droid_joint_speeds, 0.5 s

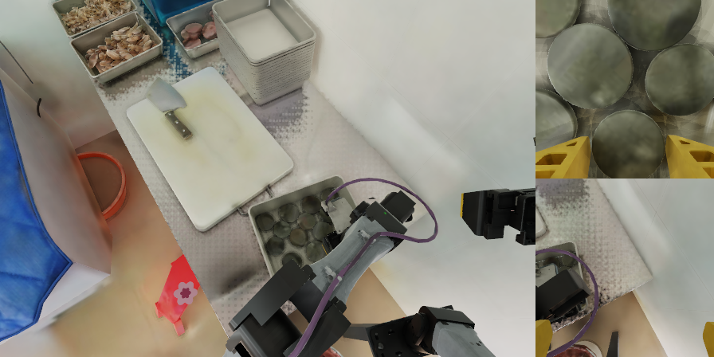R joints -21 58 98 -90 -5 -11, 176 -279 358, 63 -14 -76, -15 -99 5, 93. L joints -61 123 93 -56 -10 -73, 228 -129 26, 19 3 -98, 20 -98 1, 44. Camera 93 85 750, 43 -10 -90, -22 -97 0

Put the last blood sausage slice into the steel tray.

[0.00, 0.00, 0.00, 0.00, 0.00, 0.00, 0.00, 0.01, -0.07, -0.01, -0.01, 0.00, 0.03, 0.57]
